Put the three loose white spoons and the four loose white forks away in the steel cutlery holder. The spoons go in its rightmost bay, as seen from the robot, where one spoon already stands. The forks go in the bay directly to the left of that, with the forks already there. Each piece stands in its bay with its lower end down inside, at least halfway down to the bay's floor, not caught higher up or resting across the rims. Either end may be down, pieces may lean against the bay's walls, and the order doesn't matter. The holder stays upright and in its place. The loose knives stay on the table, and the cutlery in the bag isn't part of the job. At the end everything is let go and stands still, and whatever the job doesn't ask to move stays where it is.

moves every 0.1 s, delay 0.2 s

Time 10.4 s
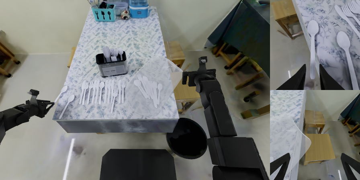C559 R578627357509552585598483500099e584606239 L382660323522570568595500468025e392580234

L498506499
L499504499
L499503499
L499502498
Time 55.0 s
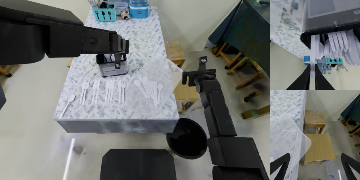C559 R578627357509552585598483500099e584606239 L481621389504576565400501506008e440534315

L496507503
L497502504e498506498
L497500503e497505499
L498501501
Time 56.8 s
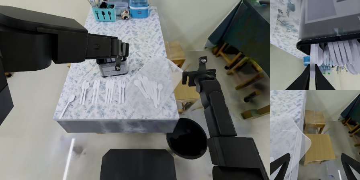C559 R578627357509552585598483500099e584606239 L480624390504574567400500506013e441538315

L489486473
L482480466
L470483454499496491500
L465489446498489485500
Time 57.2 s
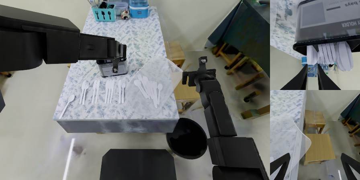C559 R578627357509552585598483500099e584606239 L473620383501574567400498504018e430536311

L460496441497482478500
L461507437496479473500
L461510438496477471508
L458507443496474471508
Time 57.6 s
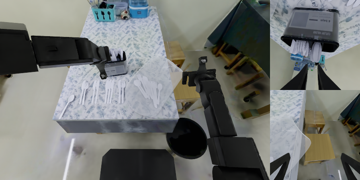C559 R578627357509552585598483500099e584606239 L458616368502573568404520481018e408536300

L457505448497472470505
L456508449497471469500
L454513449496469468500
L452515450495468468500
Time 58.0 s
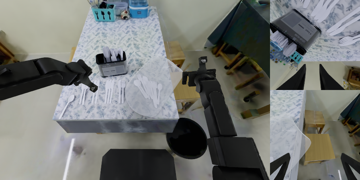C559 R578627357509552585598483500099e584606239 L440620347508574567436555447025e386545275

L455517454495468468500
L457519456494468468500e483496452
L460523460493468469500e489499461
L458526464493467470500
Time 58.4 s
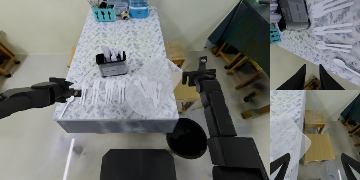C559 R578627357509552585598483500099e584606239 L423626330513572568500569427025e375544253

L459527469492467470500
L461528471492468470500
L466530476492468470500
L468533478491468470500
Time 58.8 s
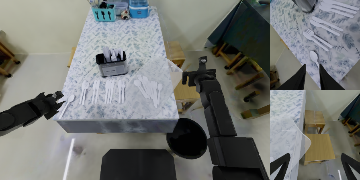C559 R578627357509552585598483500099e584606239 L410636315518570569571539441025e372545240

L476534485493475477500
L484538488494481483500
L494536492497490490500
L495534494499497498500
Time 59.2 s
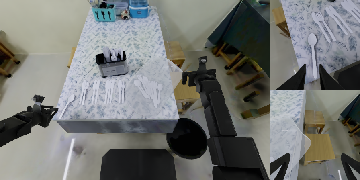C559 R578627357509552585598483500099e584606239 L400648309519570569596503471025e373549237

L496525496
L499519498
L501510499
L502506499
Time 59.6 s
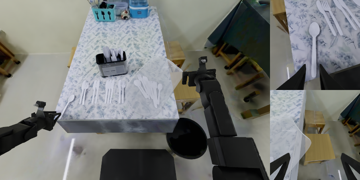C559 R578627357509552585598483500099e584606239 L398657307518571569597500475025e376556236

L503502500
L504502500
L504502501
L503501501
L503501502
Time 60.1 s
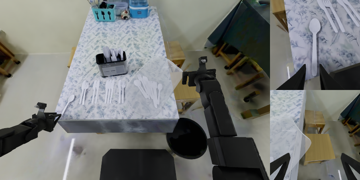C559 R578627357509552585598483500099e584606239 L398659306517571568597500475025e377557237

L501500501
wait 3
L500505500
L500510500
L500512500
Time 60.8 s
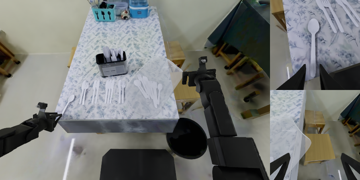C559 R578627357509552585598483500099e584606239 L398659307518571568597500474025e377558237

L499511499
L498506499
L497502500
hold
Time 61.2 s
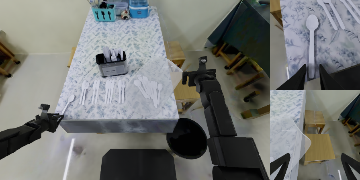C559 R578627357509552585598483500099e584606239 L399662306518571568597500474025e378561237

hold
L499500501500500501488
L499500501500500501488
L500500501500500500488
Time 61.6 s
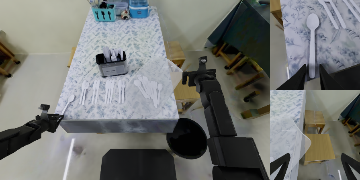C559 R578627357509552585598483500099e584606239 L399663306518571568597500474023e378561237

hold
hold
hold
hold
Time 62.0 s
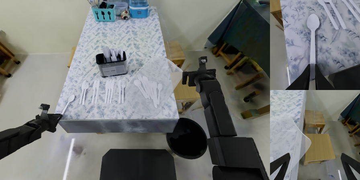C559 R578627357509552585598483500099e584606239 L399663307518571568597500474009e378561238

hold
L500500500500500500491
L500500500500500500491
L500500500500500500492
L500500500500500500492
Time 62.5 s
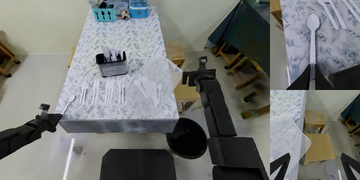C559 R578627357509552585598483500099e584606239 L399663307518571568597500474008e378561238

L500500500500500500492
L501494500
L501489500
L510474503502507505492
L512461507503513511492
L526445516505519516492
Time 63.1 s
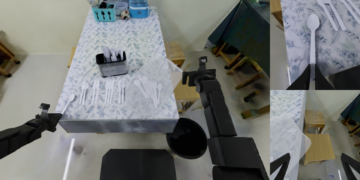C559 R578627357509552585598483500099e584606239 L399660308516571568596504473008e377558238

L538439525506522519492
L552434535507524517492
L553437535507525518492
L551442535506524519492
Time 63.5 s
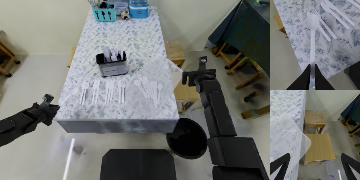C559 R578627357509552585598483500099e584606239 L407640316513573567579533449008e373548240

L550444535505524519492
L550446538506525520492
L553448539507526520492e510505529
L558452539506527520492e515510538
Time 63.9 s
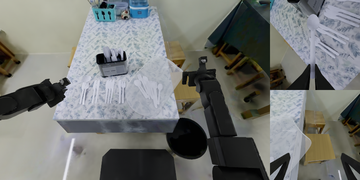C559 R578627357509552585598483500099e584606239 L421619330510574566543557430008e374544249

L558451540506527521492
L555449545507529524492
L554453543507530526492
L553459543506531528492
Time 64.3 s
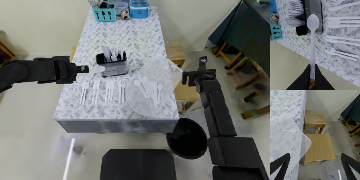C559 R578627357509552585598483500099e584606239 L440602346510575565491566426008e381543266

L548463545505532531492
L546466546505533532492
L545470544504534534492
L539481538503535536492
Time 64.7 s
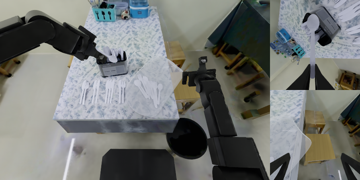C559 R578627357509552585598483500099e584606239 L458588361509574566438556445008e394534288

L535487536503535536492
L524498529502529532492
L515505526502523528492
L509514523501511515492
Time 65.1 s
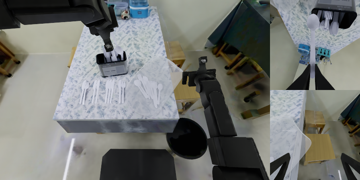C559 R578627357509552585598483500099e584606239 L475578376508575566402518491008e415511307

L505521522500501505492
L503522517
L500522511
L500514505e502516503
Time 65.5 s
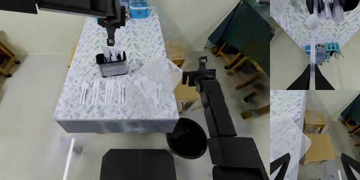C559 R578627357509552585598483500099e584606239 L480582386504575566400501506008e430504313

L500508502e500511501
L502507498
L499505499
L499505499
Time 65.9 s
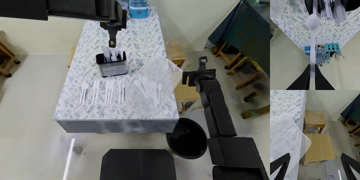C559 R578627357509552585598483500099e584606239 L480584387504574567400500506008e431508314

L499505499
L499505499
L500504499
hold
hold
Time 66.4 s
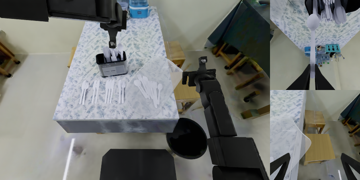C559 R578627357509552585598483500099e584606239 L480585387504575566400500506008e431508314

hold
L500504503
L500507505
L501511507
L504513507
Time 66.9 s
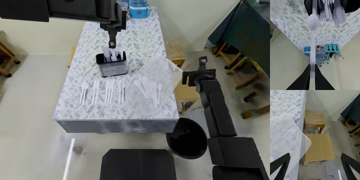C559 R578627357509552585598483500099e584606239 L479586388503575566400500505008e431509314

L504514504
L501515501
L501516499
L502516499
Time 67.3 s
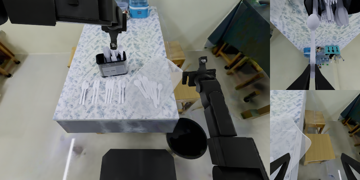C559 R578627357509552585598483500099e584606239 L479590390504575566400501504008e433512315

L503515499
L503515499
L503515499e501515501
L503516499e501516500
